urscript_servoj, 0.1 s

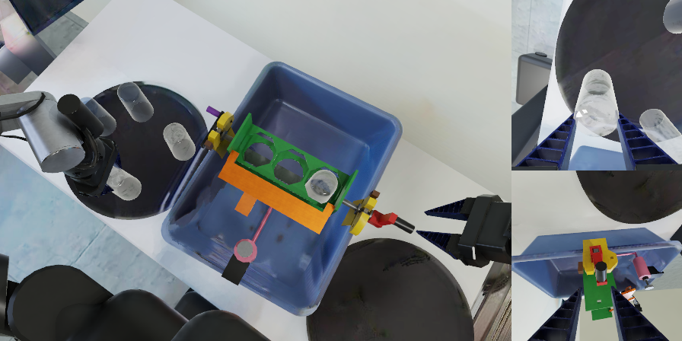R joints -87 -63 53 -59 -120 98 21, 440 -182 270, -10 50 -86, -99 -7 7, 39. L joints -74 128 -91 -133 99 59 -42, 180 411 120, -3 3 -100, 94 34 -1, 50. Camera 190 22 935, 23 16 -96, 57 -82 0
servoj([-1.5216, -1.1011, 0.9163, -1.0272, -2.0903, 1.7030, 0.3588]) # right
rq_move(158) # right
servoj([-1.2986, 2.2285, -1.5871, -2.3242, 1.7270, 1.0281, -0.7301]) # left
rq_move(131) # left

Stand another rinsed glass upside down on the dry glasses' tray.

rq_move(157) # right
servoj([-1.2901, 2.2081, -1.5929, -2.3226, 1.7071, 1.0252, -0.7509]) # left
rq_move(230) # left
